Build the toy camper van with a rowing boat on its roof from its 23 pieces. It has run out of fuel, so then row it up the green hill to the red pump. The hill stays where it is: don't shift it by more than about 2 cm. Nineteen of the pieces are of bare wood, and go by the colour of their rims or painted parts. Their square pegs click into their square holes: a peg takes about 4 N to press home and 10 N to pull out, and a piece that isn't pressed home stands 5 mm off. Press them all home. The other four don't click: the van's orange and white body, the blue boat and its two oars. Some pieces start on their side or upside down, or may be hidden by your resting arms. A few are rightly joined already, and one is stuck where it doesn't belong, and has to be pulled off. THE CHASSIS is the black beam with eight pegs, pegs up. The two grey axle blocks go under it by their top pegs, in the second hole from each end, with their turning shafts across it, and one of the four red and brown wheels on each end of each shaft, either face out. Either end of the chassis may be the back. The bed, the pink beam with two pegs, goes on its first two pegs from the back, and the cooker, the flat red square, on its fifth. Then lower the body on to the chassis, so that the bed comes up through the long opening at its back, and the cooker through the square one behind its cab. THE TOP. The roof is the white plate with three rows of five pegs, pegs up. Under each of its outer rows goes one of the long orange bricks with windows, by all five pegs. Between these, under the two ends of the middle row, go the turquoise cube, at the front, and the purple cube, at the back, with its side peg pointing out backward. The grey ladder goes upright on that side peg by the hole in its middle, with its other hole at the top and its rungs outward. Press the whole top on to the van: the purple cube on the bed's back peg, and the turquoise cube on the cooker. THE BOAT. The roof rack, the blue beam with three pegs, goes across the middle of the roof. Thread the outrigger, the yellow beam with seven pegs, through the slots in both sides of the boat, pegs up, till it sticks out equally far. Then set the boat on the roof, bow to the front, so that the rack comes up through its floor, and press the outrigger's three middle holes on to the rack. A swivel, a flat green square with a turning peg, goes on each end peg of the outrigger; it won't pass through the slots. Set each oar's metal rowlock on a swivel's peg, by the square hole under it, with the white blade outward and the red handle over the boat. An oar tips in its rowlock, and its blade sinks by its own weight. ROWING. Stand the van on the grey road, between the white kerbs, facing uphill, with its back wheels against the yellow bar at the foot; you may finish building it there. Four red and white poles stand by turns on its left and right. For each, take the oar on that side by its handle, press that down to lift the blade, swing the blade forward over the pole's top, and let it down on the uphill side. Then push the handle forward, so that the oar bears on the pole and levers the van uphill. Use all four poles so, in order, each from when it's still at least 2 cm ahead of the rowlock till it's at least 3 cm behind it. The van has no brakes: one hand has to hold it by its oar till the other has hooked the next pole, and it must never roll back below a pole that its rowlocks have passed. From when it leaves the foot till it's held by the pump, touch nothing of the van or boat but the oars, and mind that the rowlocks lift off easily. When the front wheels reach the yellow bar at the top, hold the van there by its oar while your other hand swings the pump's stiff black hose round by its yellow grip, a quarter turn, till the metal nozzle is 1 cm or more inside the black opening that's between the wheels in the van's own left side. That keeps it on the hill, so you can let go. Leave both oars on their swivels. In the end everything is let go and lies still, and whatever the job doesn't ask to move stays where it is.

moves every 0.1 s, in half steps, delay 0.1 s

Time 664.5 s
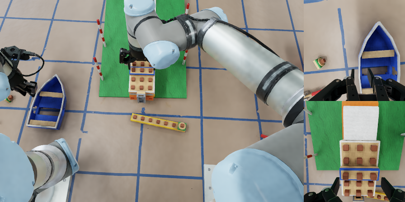C568 R490685356499600501600501497087 L382703338501600500599499485033

R498464501
R498472501
R500482500
R500488500
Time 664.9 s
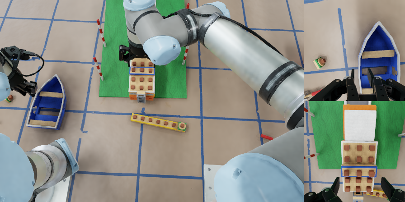C568 R490681356499600501600501497087 L382703338501600500599499485033

R498492501
R498494501
R498494501
R498494501
R498496501
R498496501
hold
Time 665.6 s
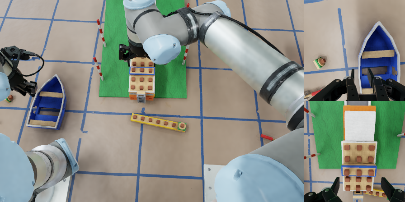C568 R490680356499600502600501497087 L382703338501600500599499485033

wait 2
L500512500501500502500
L500522500
L500526500
L500532500
L500532500
